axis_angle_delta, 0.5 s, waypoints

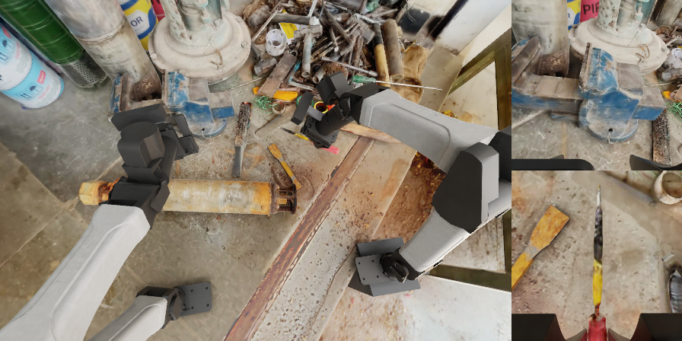R 389 -184 55, 20 24 -95, 84 -54 4, 21. L 404 238 168, 90 0 -43, 5 -99 10, 74. Camera 98 70 663, 35 -5 -94, -14 -99 0

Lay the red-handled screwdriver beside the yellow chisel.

right position: 1.1 2.3 1.7; rotation: 0.12 -0.05 -0.99 25.4; gripper: 0.1
left gripper: 7.4
